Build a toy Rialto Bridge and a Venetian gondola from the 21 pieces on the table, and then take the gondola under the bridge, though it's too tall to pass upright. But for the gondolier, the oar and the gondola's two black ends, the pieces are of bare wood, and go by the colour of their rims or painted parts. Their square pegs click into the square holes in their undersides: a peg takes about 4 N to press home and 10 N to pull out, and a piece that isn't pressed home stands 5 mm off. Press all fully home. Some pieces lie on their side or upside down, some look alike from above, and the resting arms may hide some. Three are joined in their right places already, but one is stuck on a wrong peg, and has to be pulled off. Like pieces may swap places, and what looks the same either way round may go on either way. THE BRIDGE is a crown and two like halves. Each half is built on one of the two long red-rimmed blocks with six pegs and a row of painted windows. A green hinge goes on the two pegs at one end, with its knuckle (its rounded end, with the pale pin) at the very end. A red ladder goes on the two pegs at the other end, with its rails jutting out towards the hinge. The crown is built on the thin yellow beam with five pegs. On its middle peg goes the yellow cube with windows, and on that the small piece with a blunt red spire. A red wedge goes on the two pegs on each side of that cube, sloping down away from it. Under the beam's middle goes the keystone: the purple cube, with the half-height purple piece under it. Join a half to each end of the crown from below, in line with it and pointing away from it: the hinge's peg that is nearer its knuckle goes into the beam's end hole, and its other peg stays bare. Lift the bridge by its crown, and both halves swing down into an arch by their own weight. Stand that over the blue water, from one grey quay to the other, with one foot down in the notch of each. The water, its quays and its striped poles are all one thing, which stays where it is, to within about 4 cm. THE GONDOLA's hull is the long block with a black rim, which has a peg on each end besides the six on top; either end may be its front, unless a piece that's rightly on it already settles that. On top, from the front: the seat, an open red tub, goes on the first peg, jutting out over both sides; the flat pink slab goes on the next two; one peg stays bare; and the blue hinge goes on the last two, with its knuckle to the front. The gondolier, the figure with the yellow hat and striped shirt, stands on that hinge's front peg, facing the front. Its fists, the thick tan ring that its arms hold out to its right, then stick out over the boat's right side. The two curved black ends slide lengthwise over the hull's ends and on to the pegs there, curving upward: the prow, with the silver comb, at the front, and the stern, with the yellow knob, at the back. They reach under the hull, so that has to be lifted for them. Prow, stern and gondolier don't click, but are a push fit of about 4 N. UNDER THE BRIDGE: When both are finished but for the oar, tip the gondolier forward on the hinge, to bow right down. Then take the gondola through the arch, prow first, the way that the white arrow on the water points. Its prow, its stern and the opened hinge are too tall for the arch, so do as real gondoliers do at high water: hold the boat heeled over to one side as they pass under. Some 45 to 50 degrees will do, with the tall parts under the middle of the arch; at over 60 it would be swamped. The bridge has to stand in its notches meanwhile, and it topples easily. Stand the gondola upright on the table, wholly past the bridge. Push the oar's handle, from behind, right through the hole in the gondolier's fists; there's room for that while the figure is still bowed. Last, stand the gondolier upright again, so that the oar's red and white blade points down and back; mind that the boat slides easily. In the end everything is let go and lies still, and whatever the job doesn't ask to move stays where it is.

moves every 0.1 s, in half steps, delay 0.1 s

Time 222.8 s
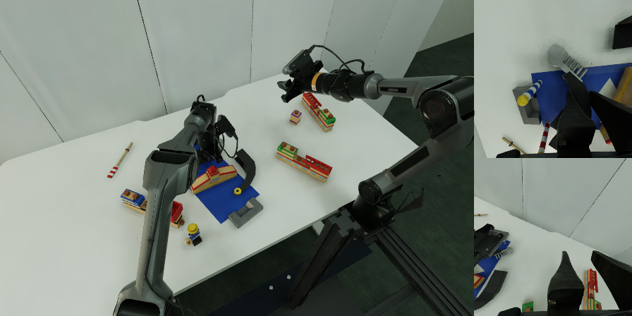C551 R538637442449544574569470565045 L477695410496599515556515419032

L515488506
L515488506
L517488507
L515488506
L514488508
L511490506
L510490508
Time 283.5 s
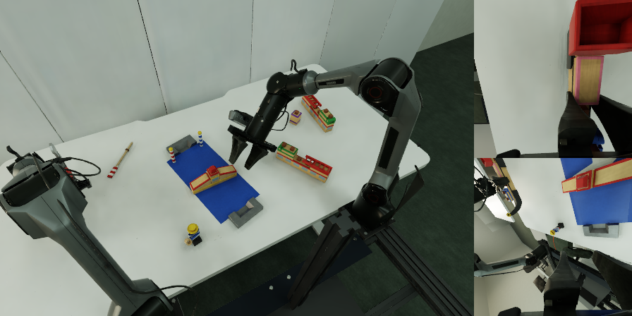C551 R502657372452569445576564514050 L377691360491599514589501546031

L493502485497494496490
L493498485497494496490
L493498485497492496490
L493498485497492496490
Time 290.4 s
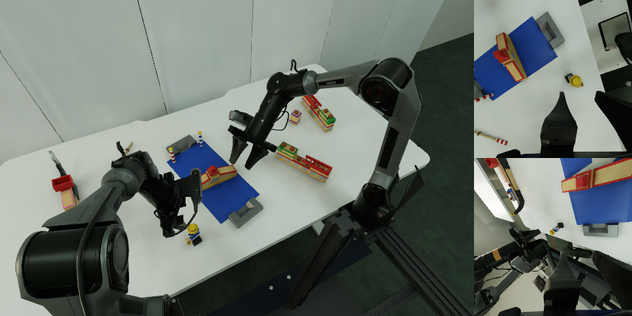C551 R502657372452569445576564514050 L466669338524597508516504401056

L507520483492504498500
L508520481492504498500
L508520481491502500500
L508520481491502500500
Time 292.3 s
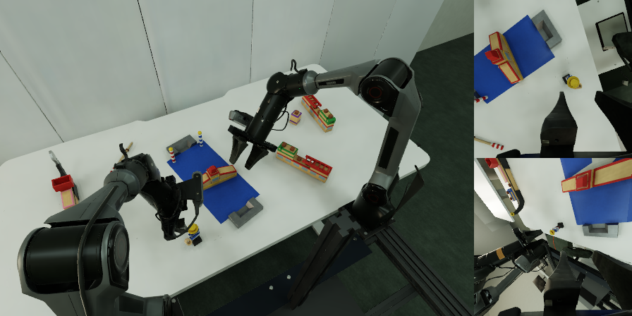C551 R502657372452569445576564514050 L467671336524597505515501401056

L501504498
L502504496
L502504496
L504510497
L505516498
L511532497
L515544497
L518554496
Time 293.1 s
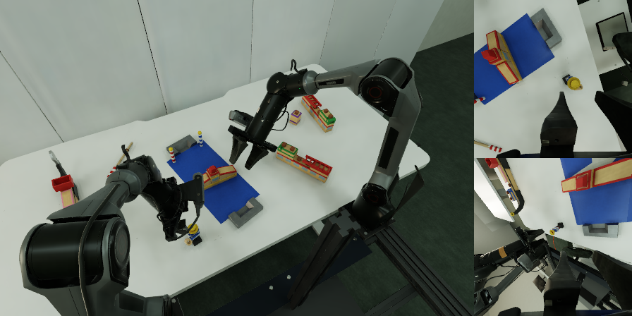C551 R502657372452569445576564514050 L468673336525597504516501401056

L520556497
L518550496
L515544497
L511530497
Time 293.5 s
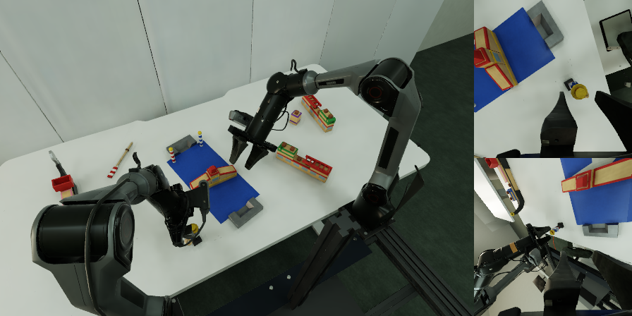C551 R502657372452569445576564514050 L471682337525597505516501401056

L507522495
L506512494498502499460
L504510493498502499460
L504508493498502499460
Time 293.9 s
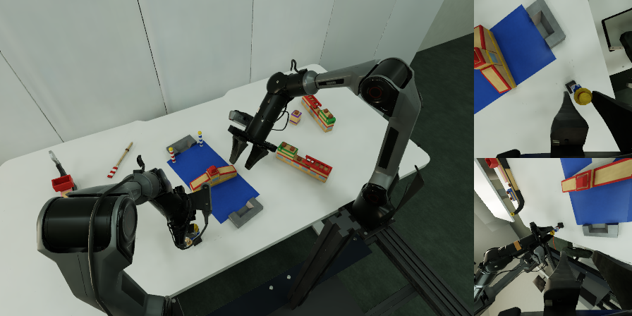C551 R502657372452569445576564514050 L471683337525597506516502401029

L502506492498502499472
L503506490496502498472
L503506490496502498472
L503498490
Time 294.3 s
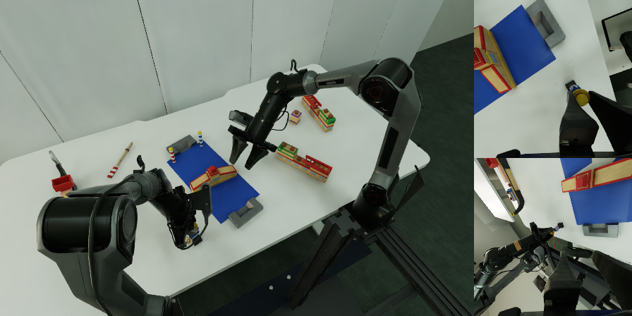C551 R502657372452569445576564514050 L471683337525597506516502401029

L499490493498498499490
L487478495498486499490
L472466496496474500490
L447462501496450500490
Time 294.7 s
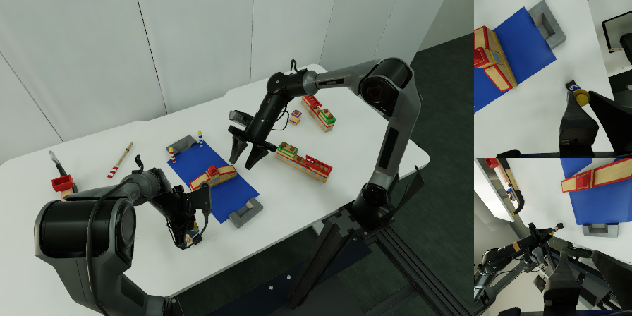C551 R502657372452569445576564514050 L471682337525597507520502402029

L427460508498432499490
L411464513498416499490
L403470515498408499490
L398472515498402499490
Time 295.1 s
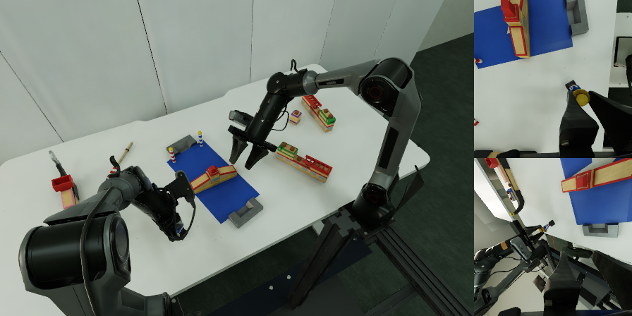C551 R502657372452569445576564514050 L459676339521597515556501417029

L396472516498400499490
L393472517500400500490
L392472518502400501490
L390472517502400501490
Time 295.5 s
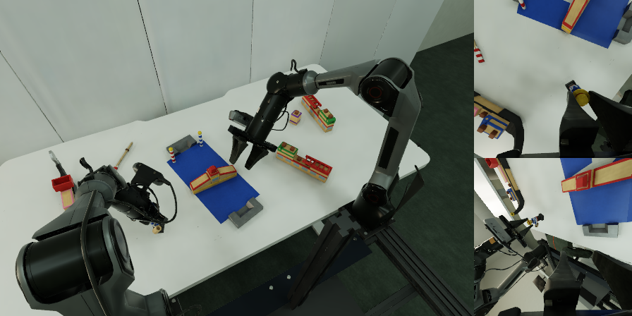C551 R502657372452569445576564514050 L443672341511597522592499460029

L389470519502400501490
L387472518501398503490
L387474518500398500490
L388476517500398500490
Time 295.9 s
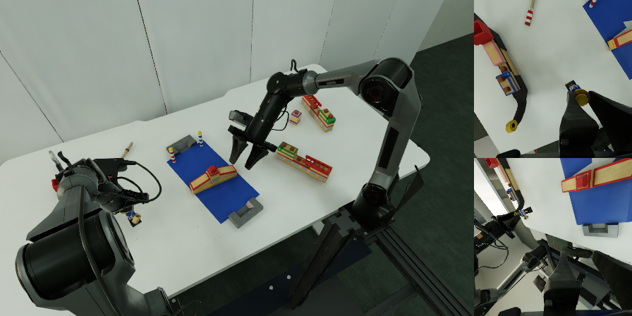C551 R502657372452569445576564515050 L426668344496597525599500516029

L389476515500398500490
L392476509498398499490
L393476508498398499490
L393476508498398499490
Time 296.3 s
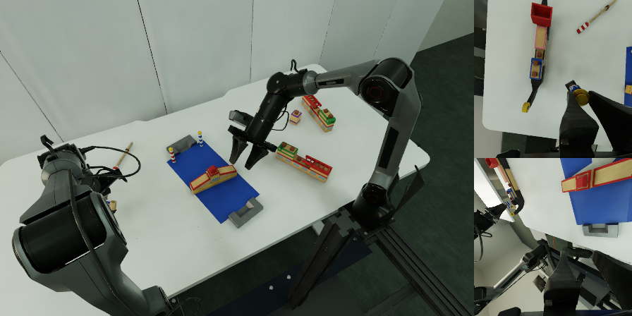C551 R502657372452569445576564515050 L409663348483597519574500568029

L391476507498398499490
L401482503498406499490
L408488498498414499490
L427498492497436501490
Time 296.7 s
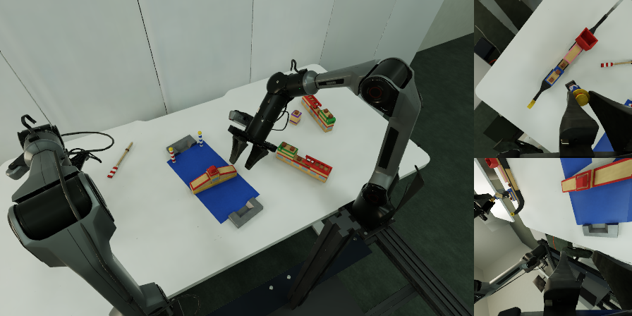C551 R502657372452569445576564515050 L390660352476597506521499598029

L445504488497454501490
L465508485496474500490
L477508488497488501490
L485504490
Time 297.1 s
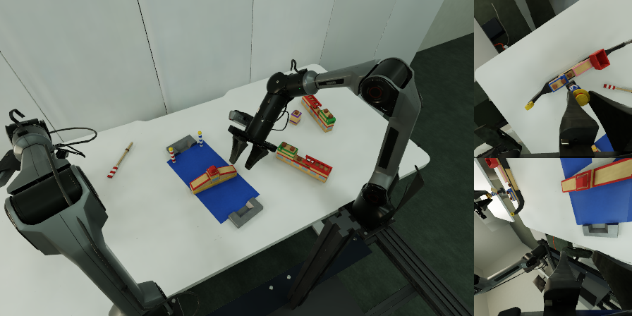C551 R502657372452569445576564515050 L384661351476597501502500600029

L490502492
L492500493
L491500495
L491500495
L491500495
L491500495
L491500495
L493500496
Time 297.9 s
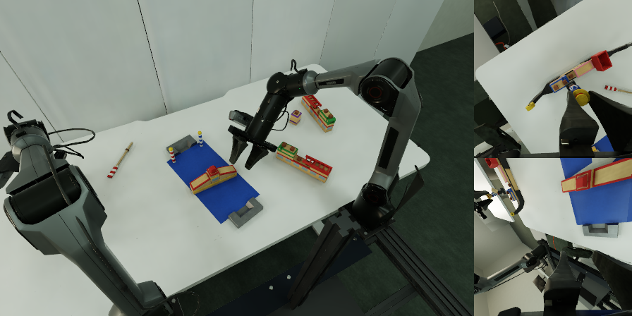C551 R502657372452569445576564515050 L383661350476597500501501600029

L495500497
hold
hold
hold
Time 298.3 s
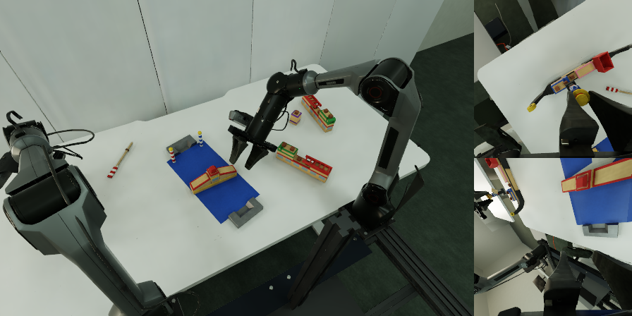C551 R502657372452569445576564515050 L383661350475597499501501600029

hold
L498504499496502498490
L497508494492502498490
L494510490489502496490
L496512486487504495490
L500508488490502497490
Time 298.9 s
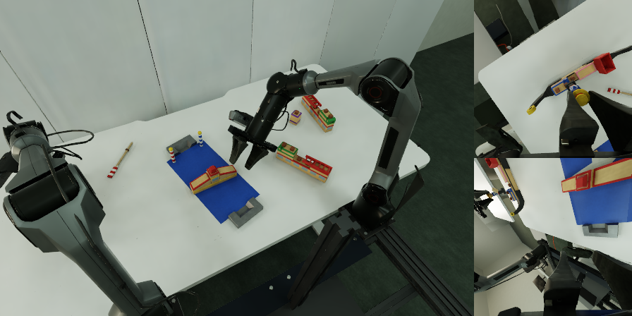C551 R502657372452569445576564515050 L381663350476597497502503600029

L500504491494502499490
L503500495
L503500495
L505500496
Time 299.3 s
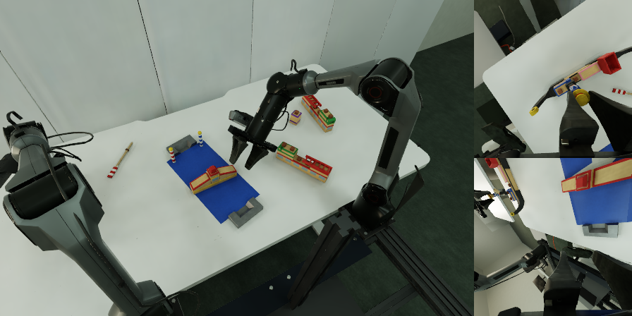C551 R502657372452569445576564515050 L381663349476597495503506600029

L505500496
L505500496
L505500496
L505500496
L505500496
L505500496
L504500497
L504500497
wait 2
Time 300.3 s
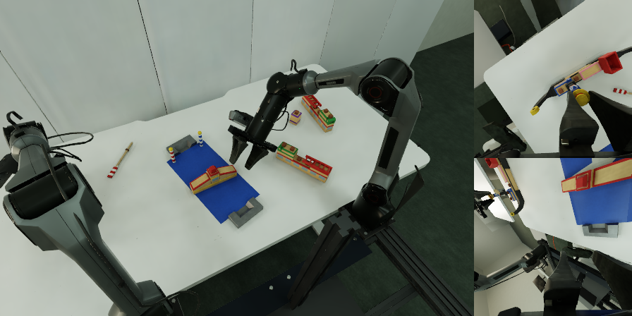C551 R502657372452569445576564515050 L381663348476597494503507600029

hold
L503500499
L504500497
L505502496
L507502495
L506500497
L504498497
L503496499
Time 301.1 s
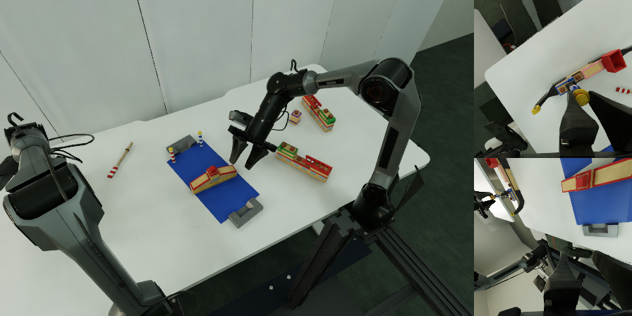C551 R502657372452569445576564515050 L382664347477597493503508600029

L503496499
L503496499
L501496498
hold
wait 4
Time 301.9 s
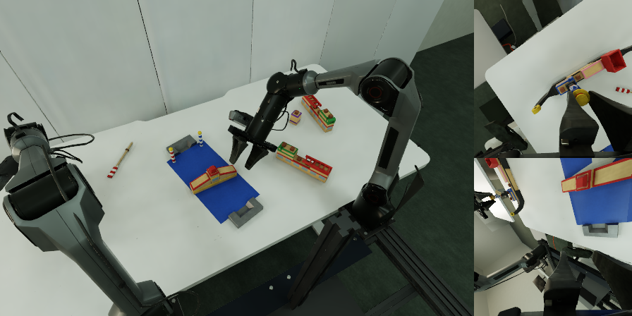C551 R502657372452569445576564515050 L382664347477597493503508600029

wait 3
L501500503
L501498507
L501498510
L500498512
L500496512
L500498509
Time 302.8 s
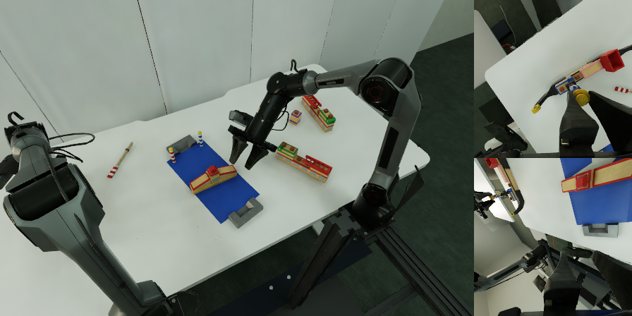C551 R502657372452569445576564515050 L382663348477597494503507600029

L497502505
L495502504
L496502503
L495504502
L495504502
L497504501
L497504501
L497504501
L497504501
L497504501
L497504501
L497504501
L497504501
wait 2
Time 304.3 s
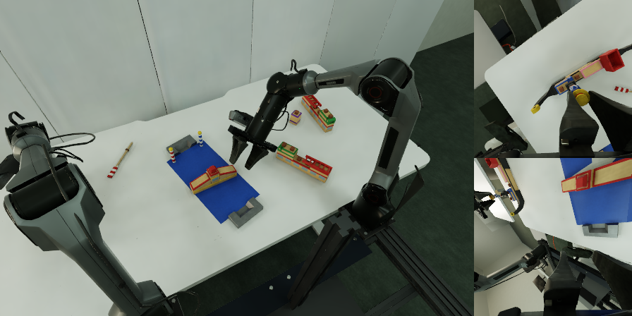C551 R502657372452569445576564515050 L382664348477597493503508600029

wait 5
L500502500
L500506500
L501512498499500497490
L503518495
L505522496497500496490
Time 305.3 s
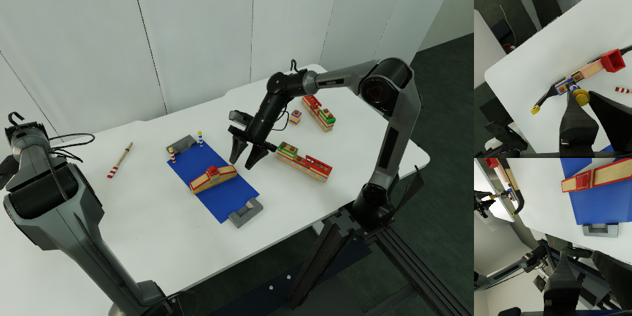C551 R502657372452569445576564515050 L382664348477597493503508600029

L507524495497500494490
L506522497
L504520497497500496490
L504520497
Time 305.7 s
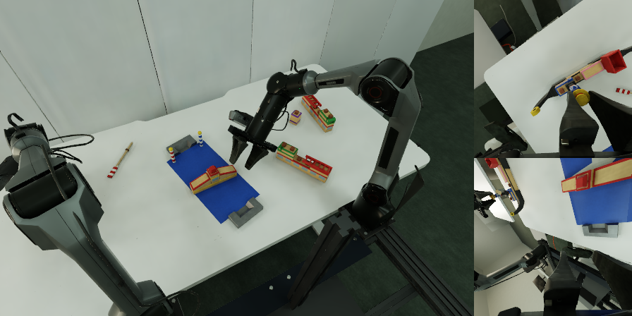C551 R502657372452569445576564515050 L381665348477597493503508600029

L501518498
L500516500
L497512501
L497506501
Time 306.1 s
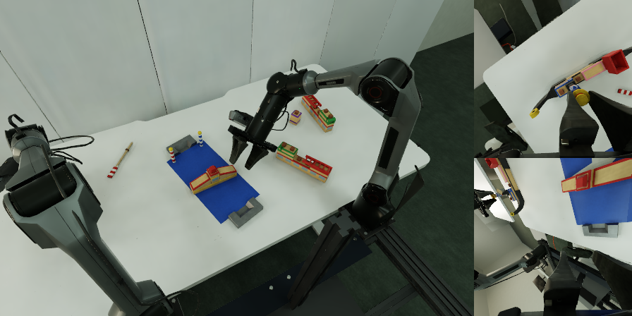C551 R502657372452569445576564515050 L381666348478597492503509600029

L497506501500500500490
L503510499
L506516497501500498490
L512524495499500497490
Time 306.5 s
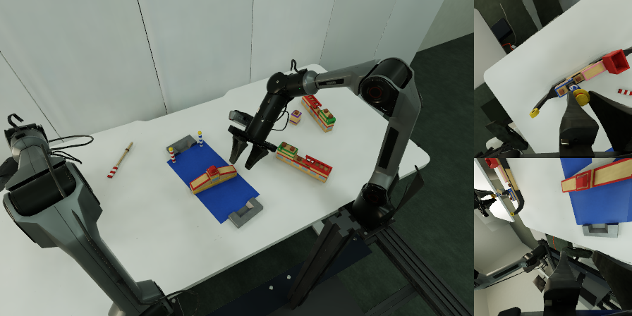C551 R502657372452569445576564515050 L380666348478597492503509600029

L518530492497500494490
L522536489496498491490
L527544485492498489490
L527548483491498488490
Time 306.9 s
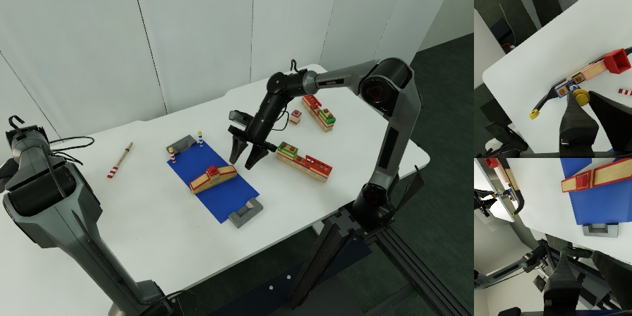C551 R502657372452569445576564515050 L381667348478597493503508600029

L530550482490498485490
L530550482492496486490
L528550481492498486490
L525542484492498489490
L520534488493498492490
L513522493496498495490
L508512498499500497490
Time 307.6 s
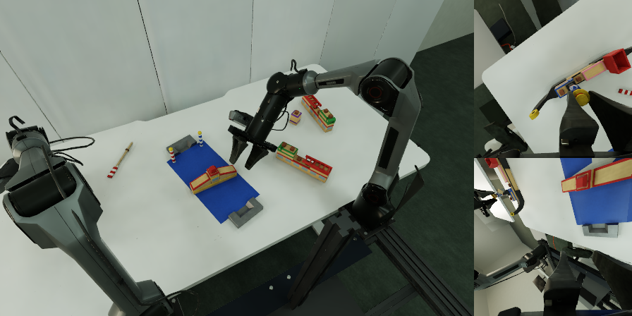C551 R502657372452569445576564515050 L381667348477597493503508600029

L505506498500500500490
L504500502502500501490
L504502502
L504502502
L504502502
L504502502
L504502502
L504502502
L504502502
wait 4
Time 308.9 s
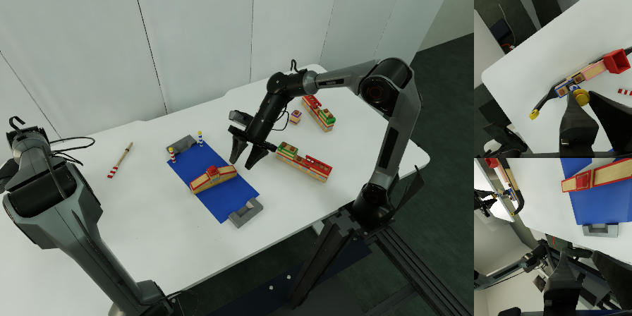C551 R502657372452569445576564515050 L381667348477597493503508600029

R512504511507498499500 L500504500
R522510521515496497500 L500506500
R551524548532488492507 L500506500500500500520
R573534572547482489507 L502504501500500500520
R599546598561474483500 L503498499500500500517
